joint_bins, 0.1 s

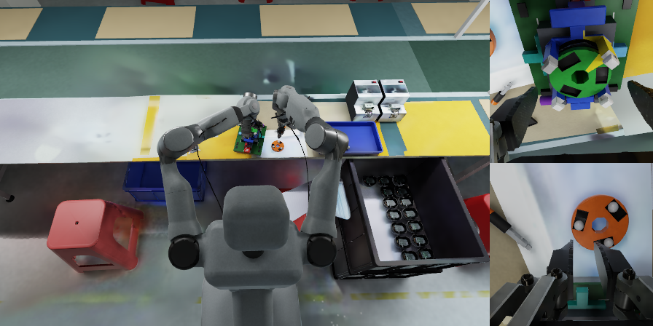R joints -128 -80 57 53 -109 28 64, 637 -173 75, -1 3 -100, -97 24 1, 22. L joints 132 81 -93 -67 15 -41 52, 654 -20 126, 36 -8 -93, 22 97 1, 78. Camera -160 26 1257, 47 -1 -88, -2 -100 0

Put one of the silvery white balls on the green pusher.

126 129 132 127 123 131 130 55 128 128 128 128 128 128 128 197
